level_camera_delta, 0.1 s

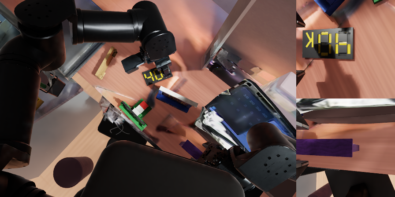R 171 713 -40, -12 99 12, -67 1 -75, 54. L 60 795 297, 16 98 6, -36 0 93, 71. Camera 853, 0 98 20, 100 0 0

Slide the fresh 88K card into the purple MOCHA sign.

R499502498500500500501 L500502499500500500501
